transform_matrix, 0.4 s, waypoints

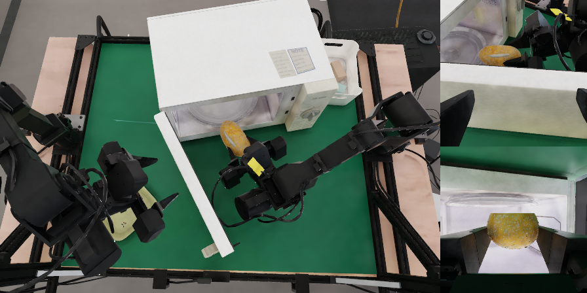R -36 -48 107, 79 51 -35, -54 84 1, 53. L -177 112 292, 46 -67 -58, -82 -57 1, 79. Camera -314 -8 886, 33 1 -94, 2 -100 -1
right matrix: -0.295 -0.543 0.786 -0.036 -0.181 0.840 0.512 -0.048 -0.938 0.009 -0.346 0.107; gripper: 0.053
left matrix: 0.333 -0.823 0.461 -0.177 -0.473 -0.568 -0.673 0.112 0.816 0.006 -0.578 0.292; gripper: 0.079

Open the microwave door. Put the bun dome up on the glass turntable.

right matrix: -0.291 -0.571 0.768 0.023 -0.191 0.821 0.538 -0.016 -0.937 0.010 -0.348 0.097; gripper: 0.051
left matrix: 0.335 -0.826 0.454 -0.177 -0.479 -0.564 -0.672 0.111 0.811 0.008 -0.585 0.293
